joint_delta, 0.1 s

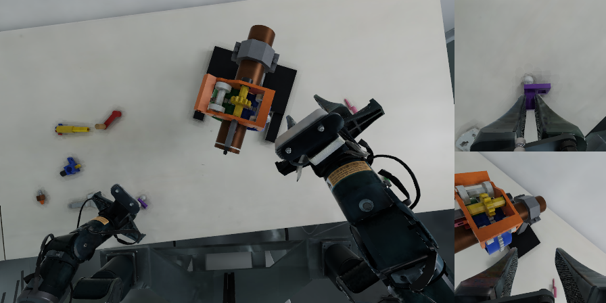R joints 31 80 -68 -22 40 -1, 364 -151 302, 74 14 -66, 51 -76 40, 50. L joints -5 77 -17 -18 28 58, 169 262 42, 15 -14 -98, -72 -70 -1, 13. Camera 296 -17 696, 2 1 -100, -5 -100 -1

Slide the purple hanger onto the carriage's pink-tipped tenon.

R500500500500500500499 L508445463538591453487
